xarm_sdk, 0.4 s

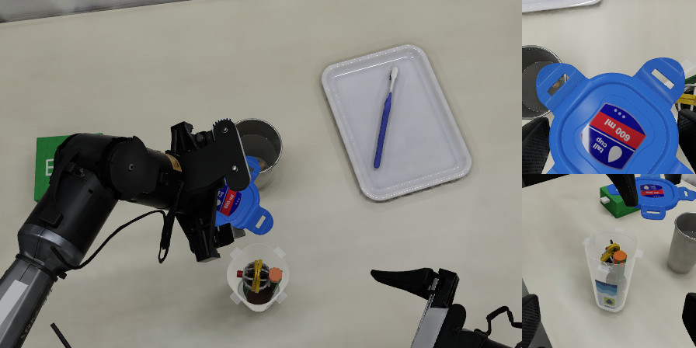R 119 -106 243, 47 73 -50, 84 -55 -1, 98. L 290 36 217, 5 -46 -89, -99 -10 -1, 87. Camera 90 17 914, 31 -4 -95, -13 -99 0
right.set_servo_cartesian([119.2, -106.4, 242.6, -179.0, -60.0, 56.0])
right.set_gripper_position(842)
left.set_servo_cartesian([289.8, 35.6, 216.6, -179.3, -27.5, -84.6])
left.set_gripper_position(742)

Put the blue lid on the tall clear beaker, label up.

right.set_servo_cartesian([119.2, -106.2, 243.7, -179.0, -60.2, 56.0])
right.set_gripper_position(850)
left.set_servo_cartesian([199.5, 12.6, 203.5, -180.3, -29.7, -94.4])
left.set_gripper_position(682)
